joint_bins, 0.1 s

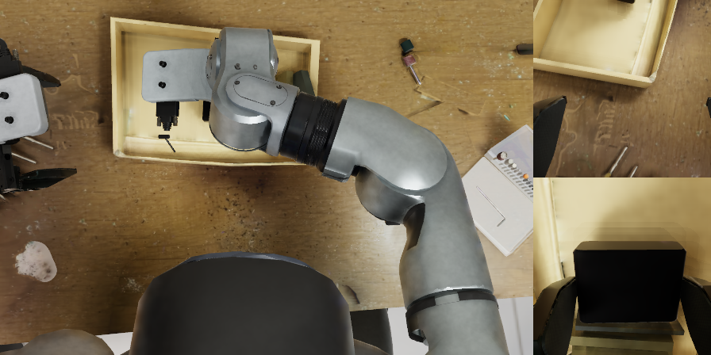R joints -87 -7 66 23 5 70 64, 277 40 37, 0 13 -99, 100 -3 0, 56. L joints -50 108 -55 -11 -57 2 -59, 224 197 132, 13 -63 -77, -98 -21 1, 81. Camera 126 11 844, 8 -2 -100, 2 -100 2

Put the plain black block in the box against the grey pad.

131 128 128 129 127 125 126 134 128 128 128 128 128 128 128 255
